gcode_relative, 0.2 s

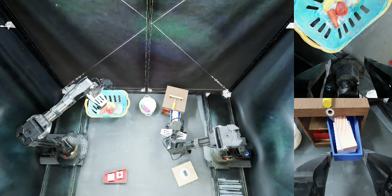R 160 -183 101, 86 -19 -46, -22 -98 0, 52. L 210 284 254, -2 2 -100, -66 -75 0, 62. Camera -222 7 1252, 43 -1 -90, 1 -100 2

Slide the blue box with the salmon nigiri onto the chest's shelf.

T1 G91 G1 X4.5 Y-0.9 Z0.0 A0.0 B0.0 C0.0 S10.9
T2 G91 G1 X0.0 Y0.0 Z0.0 A0.0 B0.0 C0.0 S61.7
